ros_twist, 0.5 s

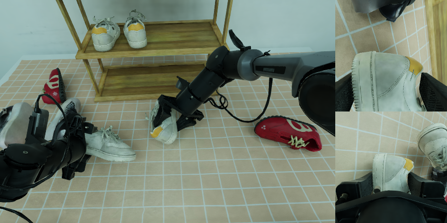R 351 -16 69, -15 61 -78, -13 77 62, 59. L 298 190 73, 71 -7 -70, 67 -24 70, 67. Camera 6 -25 496, 68 1 -73, -1 -100 -2

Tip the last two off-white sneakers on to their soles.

right_twist: {linear: {x: 0.002, y: 0.001, z: -0.008}, angular: {x: -0.01, y: 0.00, z: -0.01}}
right_gripper: {position: 0.019}
left_twist: {linear: {x: -0.007, y: 0.004, z: -0.001}, angular: {x: -0.01, y: -0.02, z: 0.09}}
left_gripper: {position: 0.026}
